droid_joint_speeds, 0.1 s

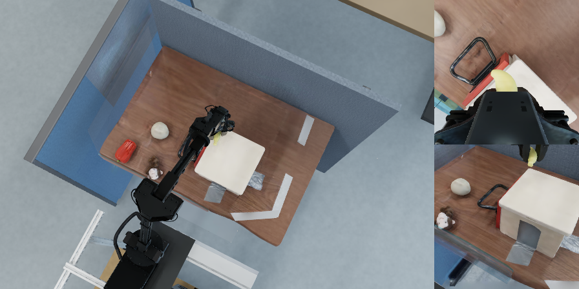R joints -1 16 -3 1 74 -49, 360 -13 156, -1 0 -100, 73 -68 -1, 22. Camera 67 -189 1522, 19 11 -98, 50 -87 0

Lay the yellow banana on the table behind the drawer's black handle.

[0.00, -0.01, 0.00, 0.00, 0.01, 0.01, 1.00]
